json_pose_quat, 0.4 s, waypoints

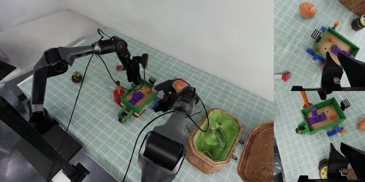R 365 -143 142, 18 46 -87, 93 -38 -1, 27. L 414 34 148, 15 -36 -92, -86 -50 6, 30. Camera -67 -331 826, 49 38 -79, 61 -79 -1
{"right": {"position": [0.365, -0.143, 0.142], "rotation": [0.147, -0.803, -0.538, -0.208], "gripper": 0.027}, "left": {"position": [0.414, 0.034, 0.148], "rotation": [0.124, 0.853, -0.482, 0.155], "gripper": 0.030}}

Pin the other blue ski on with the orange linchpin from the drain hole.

{"right": {"position": [0.344, -0.179, 0.137], "rotation": [0.139, -0.801, -0.541, -0.217], "gripper": 0.028}, "left": {"position": [0.410, -0.010, 0.142], "rotation": [0.058, 0.933, -0.315, 0.166], "gripper": 0.029}}
